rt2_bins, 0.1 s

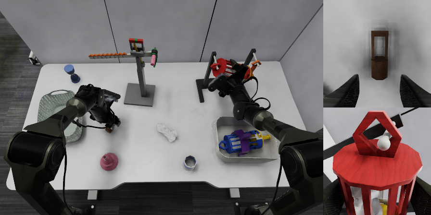R 502 -241 194, 96 6 -29, 29 -41 87, 70. L 341 229 65, -1 0 -100, -47 -88 0, 47. Camera -1 11 857, 46 0 -89, -1 -100 0

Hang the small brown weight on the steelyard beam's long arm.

0 128 128 128 128 128 128 179 128 128 128 128 128 128 132
